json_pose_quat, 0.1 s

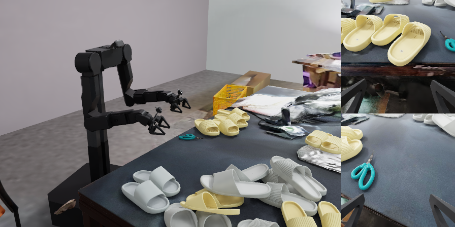R 480 -179 87, 90 7 -44, 8 -100 0, 99. L 475 208 85, 87 -27 -41, -30 -95 -1, 100. Camera 1077 -1726 795, -32 88 -34, 94 34 0
{"right": {"position": [0.480, -0.179, 0.087], "rotation": [0.022, -0.848, -0.032, -0.529], "gripper": 0.099}, "left": {"position": [0.475, 0.208, 0.085], "rotation": [0.078, 0.831, -0.132, 0.535], "gripper": 0.100}}

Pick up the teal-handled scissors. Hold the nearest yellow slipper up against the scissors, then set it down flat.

{"right": {"position": [0.519, -0.122, 0.072], "rotation": [0.041, -0.874, -0.066, -0.479]}, "left": {"position": [0.524, 0.207, 0.065], "rotation": [0.128, 0.831, -0.251, 0.480], "gripper": 0.099}}
